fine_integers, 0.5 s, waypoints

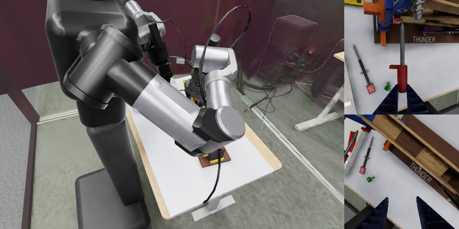R 307 -58 232, 6 37 -93, 53 -80 -28, 43. L 261 98 199, 21 -34 -91, -10 -94 33, 14. Camera -19 -605 821, 26 64 -72, 92 -38 0
30736,-5815,23225,-26834,-7527,-2228,4254,26091,9779,19942,27742,-887,3244,1378

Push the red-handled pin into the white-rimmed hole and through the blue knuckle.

33349,-5403,23566,-25022,-12474,-3163,4251,26611,9761,20097,27696,-812,3294,0
